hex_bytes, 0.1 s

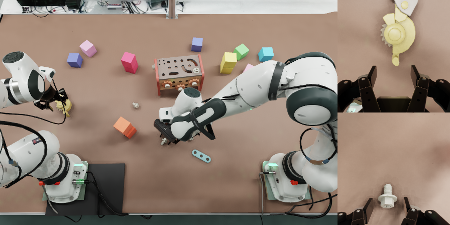R -18 1024 231, -31 89 -34, -73 1 69, 56. L -555 933 378, -4 99 -13, 86 10 50, 63. Camera 1040, 0 94 35, 100 0 0

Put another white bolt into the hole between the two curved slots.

8008008008008008005F08008008008008008004C1
